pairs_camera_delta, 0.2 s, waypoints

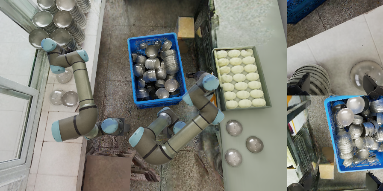R 356 -148 1058, 8 -28 96, -100 -4 7, 88. L -563 -271 1185, -7 6 100, -46 88 -9, 88. Camera 1314, -3 -22 -97

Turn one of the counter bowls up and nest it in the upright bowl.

L: position x=-82 y=+14 z=+39 rotation rx=-3.2 ry=-0.2 rz=-15.0
